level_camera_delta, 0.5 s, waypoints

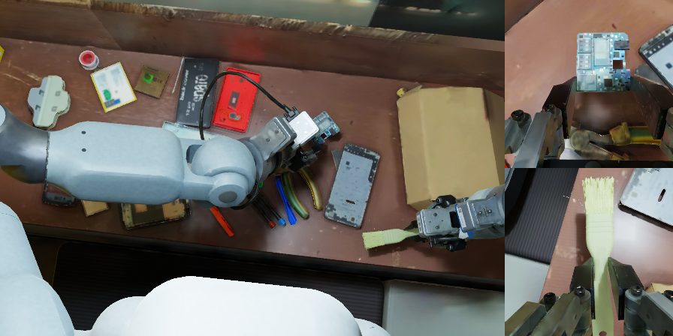R 276 1211 116, -47 88 -7, -17 -1 99, 14. L 106 1213 293, 50 78 37, 60 0 -80, 46. Camera 1265, 0 98 19, 100 0 0

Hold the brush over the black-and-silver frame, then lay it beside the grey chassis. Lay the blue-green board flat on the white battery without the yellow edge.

R411499511500507499486 L326498438500493500454
